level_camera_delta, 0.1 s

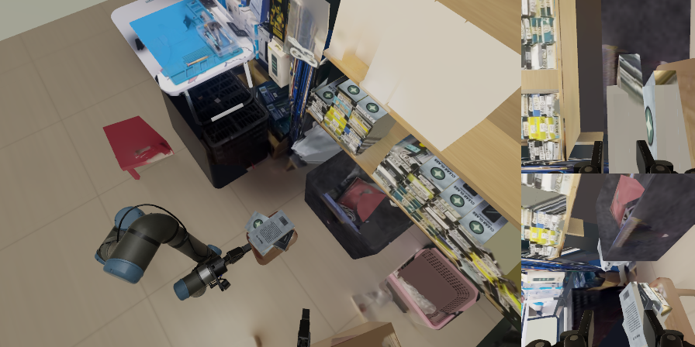R 139 998 7, 19 35 92, 10 92 -37, 46. L -51 1213 262, 85 0 53, 0 100 0, 31. Camera 1462, 0 90 45, 100 0 0

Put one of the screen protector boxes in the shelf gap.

R497499503500500502501 L504500503500500500499
